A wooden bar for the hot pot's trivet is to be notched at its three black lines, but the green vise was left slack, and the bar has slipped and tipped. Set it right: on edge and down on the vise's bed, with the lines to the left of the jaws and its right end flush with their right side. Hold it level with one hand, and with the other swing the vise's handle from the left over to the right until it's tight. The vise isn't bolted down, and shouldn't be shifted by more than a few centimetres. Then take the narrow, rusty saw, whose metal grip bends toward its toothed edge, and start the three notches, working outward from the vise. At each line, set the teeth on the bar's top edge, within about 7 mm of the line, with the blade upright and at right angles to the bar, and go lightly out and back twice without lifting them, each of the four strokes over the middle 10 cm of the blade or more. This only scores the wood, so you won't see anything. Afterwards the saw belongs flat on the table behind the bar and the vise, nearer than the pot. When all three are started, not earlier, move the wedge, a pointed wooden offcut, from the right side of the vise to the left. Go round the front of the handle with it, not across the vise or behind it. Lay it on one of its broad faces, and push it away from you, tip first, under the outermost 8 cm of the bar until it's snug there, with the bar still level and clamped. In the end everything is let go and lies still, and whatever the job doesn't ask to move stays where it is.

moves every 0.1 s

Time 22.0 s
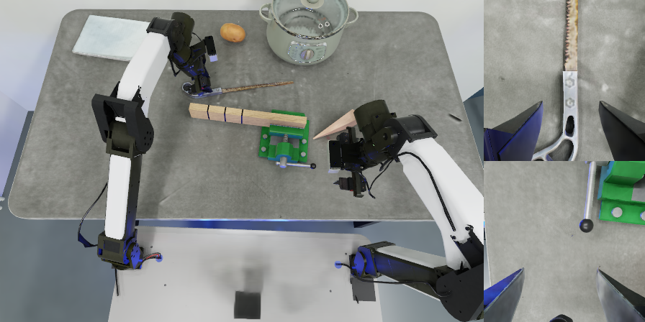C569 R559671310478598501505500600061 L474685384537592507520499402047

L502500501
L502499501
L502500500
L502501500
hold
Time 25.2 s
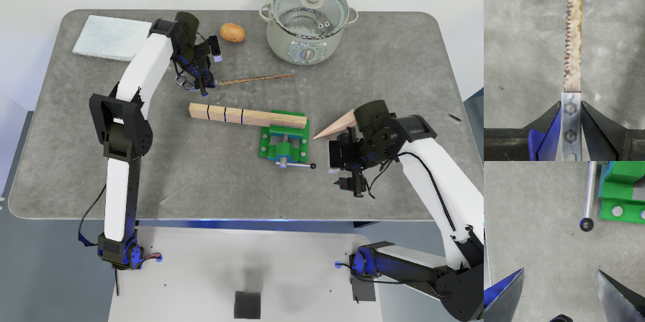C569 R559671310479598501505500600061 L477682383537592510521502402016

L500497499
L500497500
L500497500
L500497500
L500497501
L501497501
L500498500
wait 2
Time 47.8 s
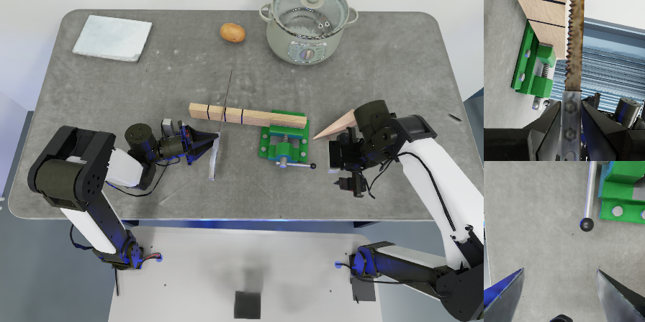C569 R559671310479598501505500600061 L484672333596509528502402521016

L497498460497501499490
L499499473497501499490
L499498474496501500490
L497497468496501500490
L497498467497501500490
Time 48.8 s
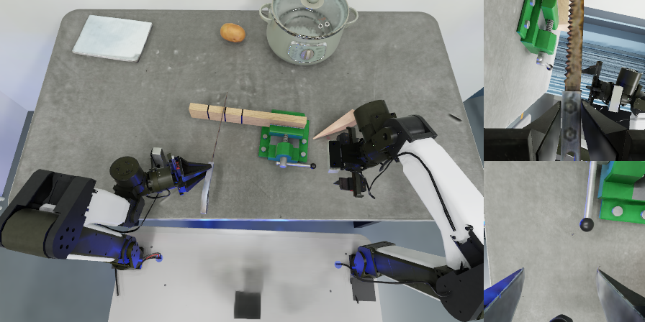C569 R559671310479598501505500600061 L481668311596508527502402521016

L501504511497501499490
L502504519
L503506527
L504508530
L504509533
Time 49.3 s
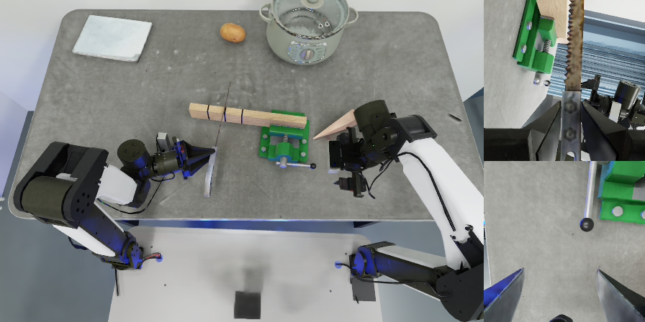C569 R559671310479598501505500600061 L483670323596508527502402521016

L504510534497500500490
L503508521497500500490
L503509520497500500490
L504510527497500500490
L504510528496500500490
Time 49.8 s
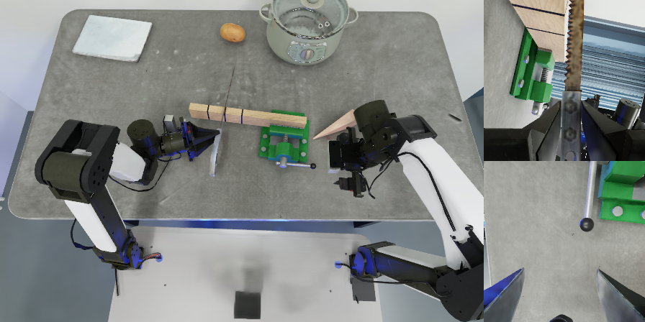C569 R559671310479598501505500600061 L485673337596507527502402520016

L503510524496500500490
L503508516496500500490
L502506510496500500490
L502504500496500500490
L501503493496500500490
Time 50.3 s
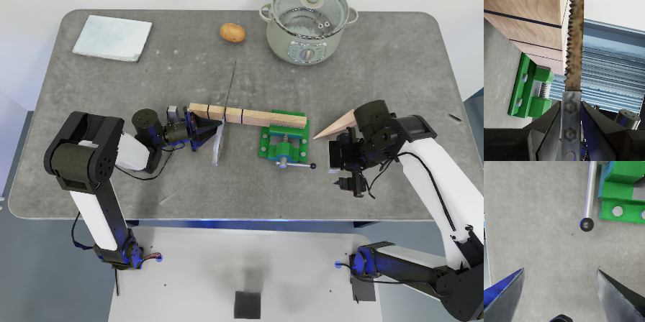C569 R559671310479598501505500600061 L486673344596507527502402521016

L499501483496499500490
L499500476497500500490
L498499468497501500490
L497499464497501500490
L497498461497501500490
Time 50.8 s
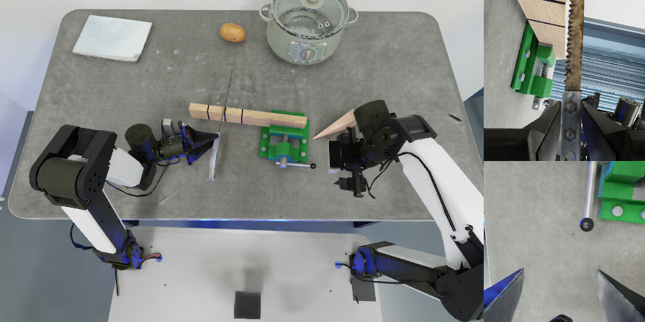C569 R559671310479598501505500600061 L484672331596508528502402521016

L497498460497501500490
L499500473496501500490
L499499474496501499490
L497498468496501499490
L497498466496501500490
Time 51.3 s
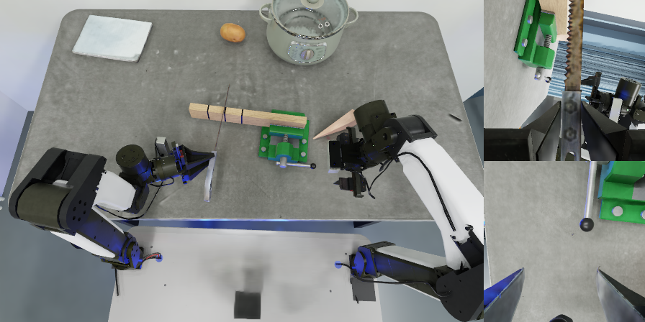C569 R559671310479598501505500600061 L482669317596508528502402521016

L498498470497501500490
L498500479497501500490
L498501486
L498494492
L499486495
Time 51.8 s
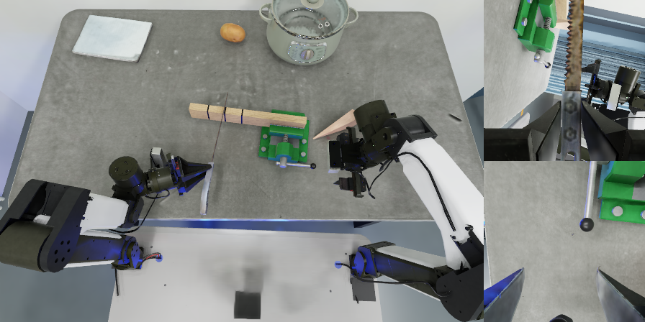C569 R559671310479598501505500600061 L481667310596508527502402521016

L498487497497500500490
L498491498496500500490
L491497499497500500490
L485500500
L487501498499500500490
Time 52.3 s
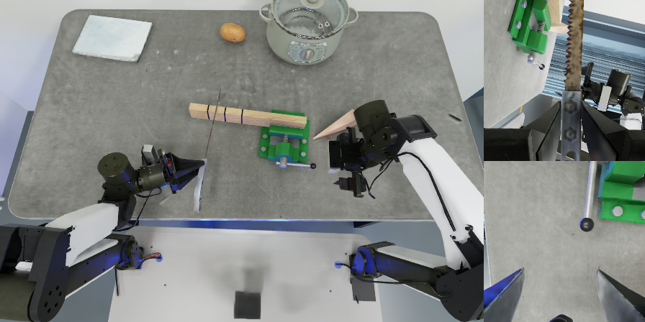C569 R559671310479598501505500600061 L477662311595509529502403523016

L490500497
L491501498
L492501498
L493500498500501499490
L494500498
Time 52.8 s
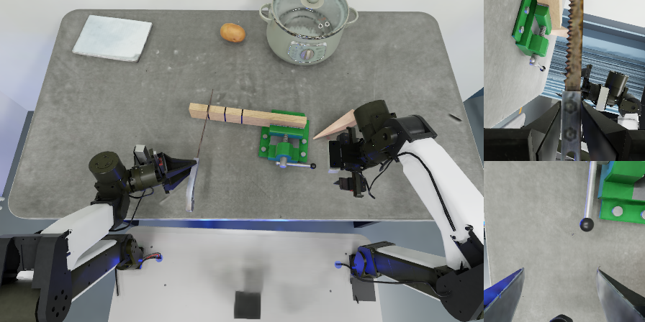C569 R559671310479598501505500600061 L472663311595509530501403524016

L496500498
L496500498500501500490
L496500498
L498500498
L500500498
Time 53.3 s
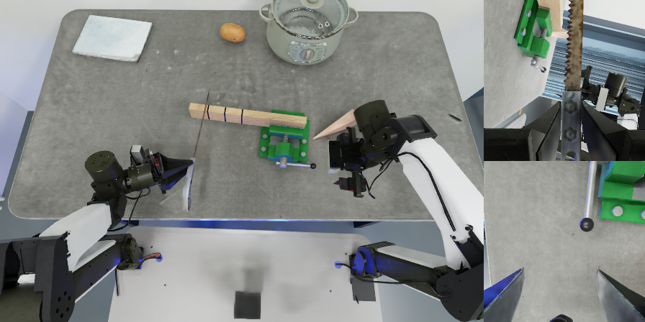C569 R559671310479598501505500600061 L470663311595509531501403524016

L500499498
L500499498
L501499498
L501499498
L501499498
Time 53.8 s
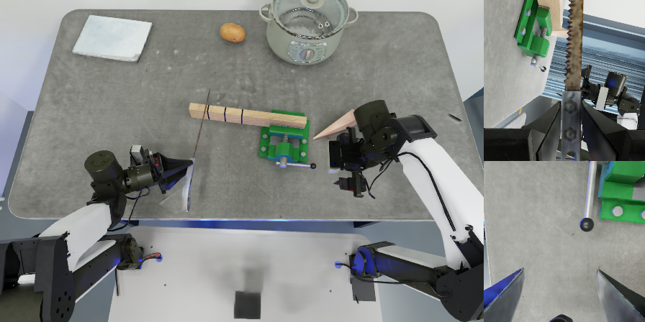C569 R559671310479598501505500600061 L470663311595509530501403524016

hold
hold
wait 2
L500506500
L500512500
L500512500
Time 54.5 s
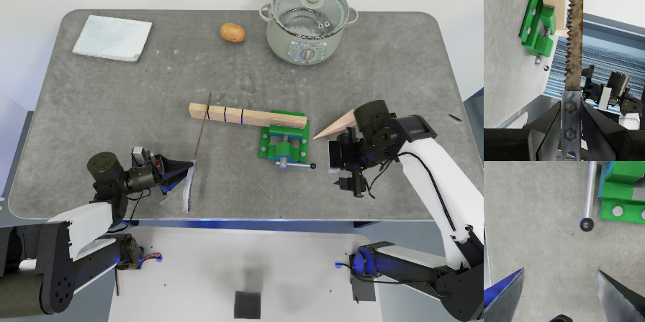C569 R559671310479598501505500600061 L470666311595509529501403525016

L500508500
L500507500
L500507500
L499506503
L499505507
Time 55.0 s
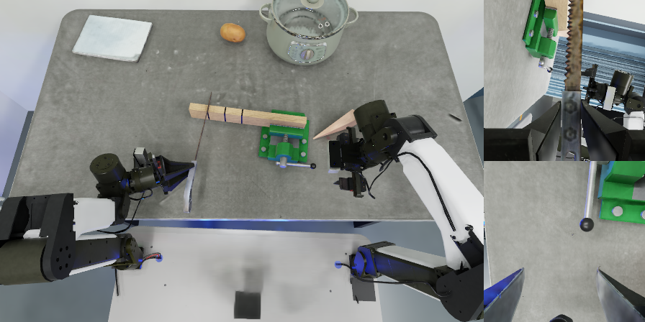C569 R559671310479598501505500600061 L470668311595508529502402521016

L500505515
L501506522
L502507530
L502509535498497500490
L502510538498497500490
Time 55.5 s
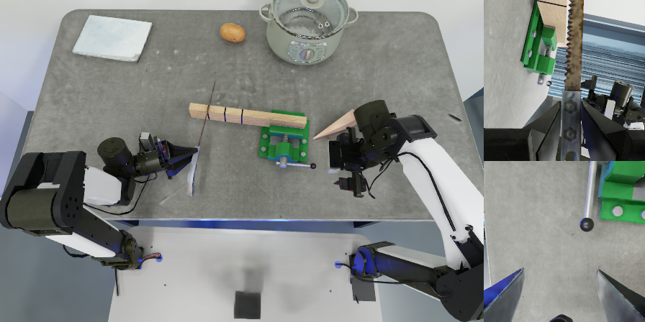C569 R559671310479598501505500600061 L471670324596507528501402520016

L502510539498497500490
L501508526497497500490
L501508525497497500490
L501509531497498500490
L501510532496497501490
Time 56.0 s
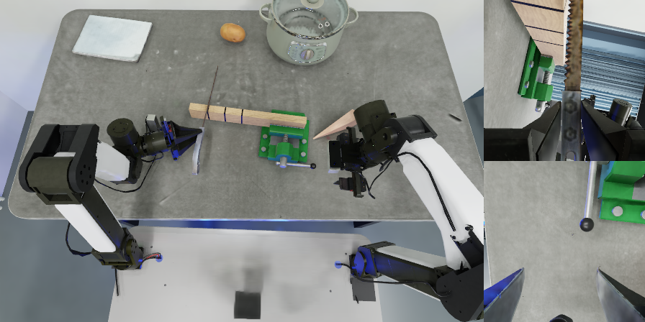C569 R559671310479598501505500600061 L473672338596507529501402520016

L501510527496497501490
L502509519497498500490
L502507513497498500490
L501505504497498500490
L500504497497498500490
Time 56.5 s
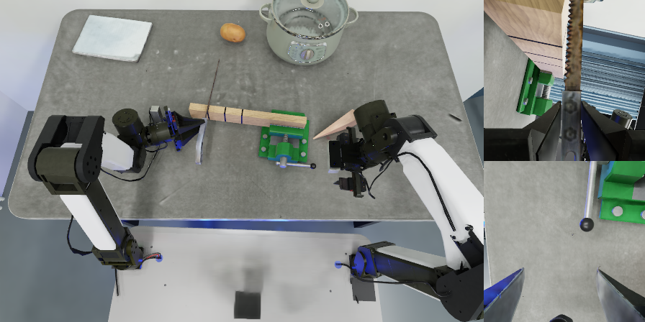C569 R559671310479598501505500600061 L474673345595507529501402520016

L499502486497498500490
L498501478497499500490
L498500471497500500490
L497500466497500500490
L497499462497500500490
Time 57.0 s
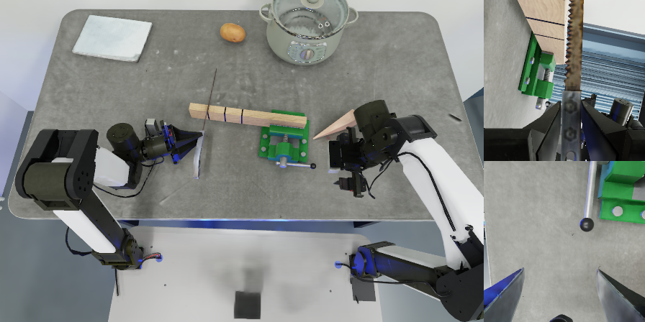C569 R559671310479598501505500600061 L473672332595507530501402520016

L497499461497500500490
L498500474497500500490
L498500475496500499490
L497499470497500500490
L497498468497500500490
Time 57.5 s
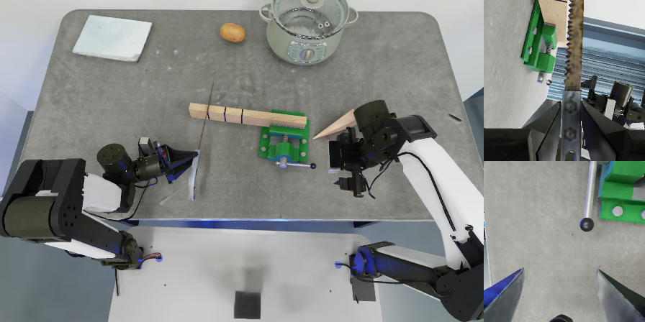C569 R559671310479598501505500600061 L472669319595508530501402521016

L497500472
L497502481
L497503487
L498504497
L499504504
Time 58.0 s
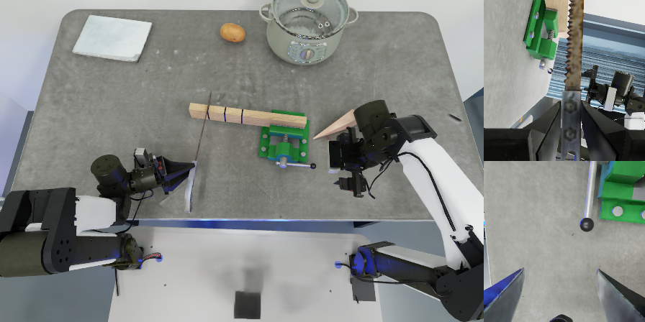C569 R559671310479598501505500600061 L470669311595508530502402521016

L500504514
L501505522
L502507530
L502508535498498500490
L502509538498498500490
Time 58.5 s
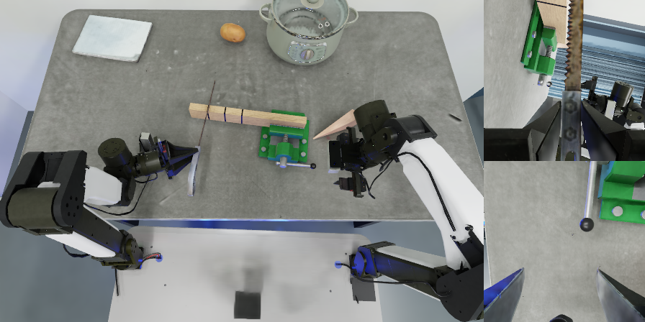C569 R559671310479598501505500600061 L472670324596507528502402520016

L502510538497497500490
L501508525497497500490
L500509525496497500490
L501510531496498500490
L502511532496498500490
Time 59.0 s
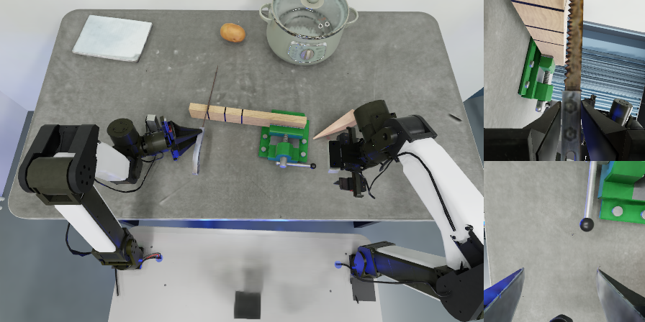C569 R559671310479598501505500600061 L473672337596507528501402520016

L502511528496498500490
L501509519496498500490
L501507513496497501490
L501505503496497501490
L500504497497498500490
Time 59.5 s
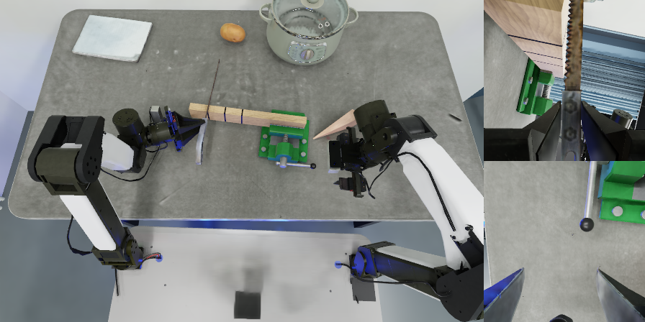C569 R559671310479598501505500600061 L474673344595507529501402520016

L499503487497498500490
L498502479497499500490
L497501471497499500490
L497500465496500500490
L497499462496500500490
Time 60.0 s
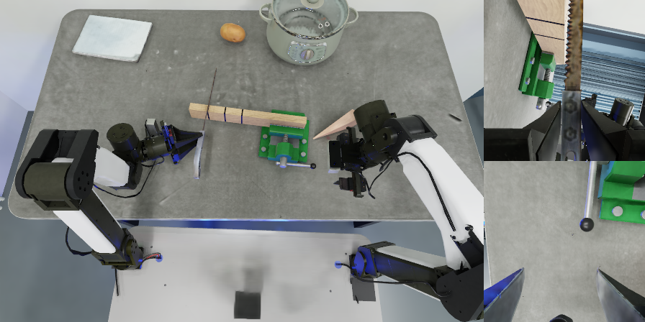C569 R559671310479598501505500600061 L473672334595508530502402519016

L497499461496500500490
L498501474496500499490
L498501475496500499490
L497499470497500500490
L497499468497500500490
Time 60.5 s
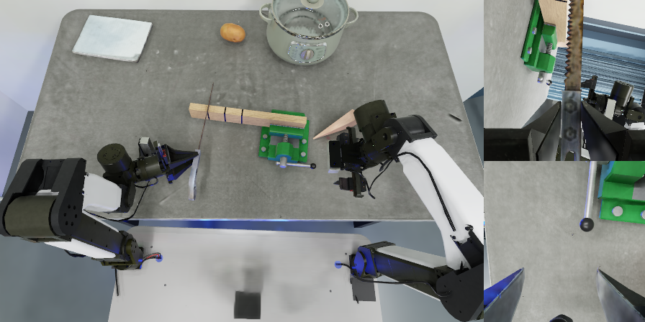C569 R559671310479598501505500600061 L472669318595508530501402521016

L497500472497500500490
L497501481
L498501487
L498495493
L499489497
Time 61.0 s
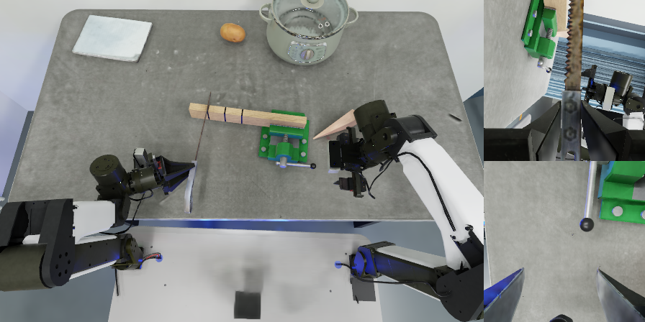C569 R559671310479598501505500600061 L470667311595508530501402522016

L499483499
L499480500
L500489500
hold
hold
